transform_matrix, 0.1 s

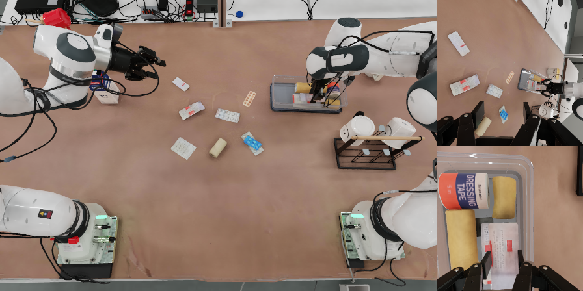R 506 -370 67, -15 1 -99, -99 5 15, 42. L 485 236 289, 20 -74 -64, 18 -61 77, 62. Camera -85 18 1038, 36 1 -93, 0 -100 -2
right matrix: -0.051 -0.988 -0.146 0.506 -0.999 0.050 0.007 -0.370 0.000 0.147 -0.989 0.067; gripper: 0.042
left matrix: 0.963 0.179 0.203 0.485 0.271 -0.615 -0.741 0.236 -0.007 0.768 -0.640 0.289; gripper: 0.062

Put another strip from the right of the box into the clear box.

right matrix: -0.059 -0.988 -0.139 0.517 -0.998 0.058 0.007 -0.367 0.001 0.139 -0.990 0.049; gripper: 0.002
left matrix: 0.963 0.179 0.203 0.485 0.270 -0.615 -0.741 0.236 -0.008 0.768 -0.640 0.289
